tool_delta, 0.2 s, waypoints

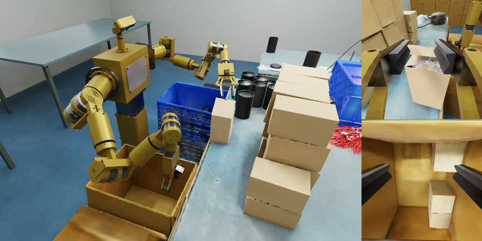R -38 827 660, 0 100 0, -35 0 -94, 91. L 229 503 949, -7 32 -95, -99 6 9, 40. Camera 736, 0 56 83, 100 0 0

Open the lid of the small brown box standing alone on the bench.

R498501501 L498495489500501500501
